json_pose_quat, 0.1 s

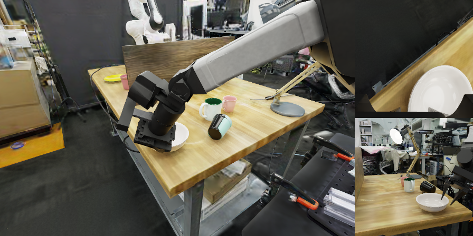R 463 303 54, 56 11 -82, 69 -60 40, 45. Camera 94 503 387, 71 -50 -50, -58 -81 -2
{"arm": {"position": [0.463, 0.303, 0.054], "rotation": [0.084, 0.848, 0.437, 0.289], "gripper": 0.045}}

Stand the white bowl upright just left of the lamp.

{"arm": {"position": [0.461, 0.301, 0.040], "rotation": [0.086, 0.850, 0.441, 0.274]}}
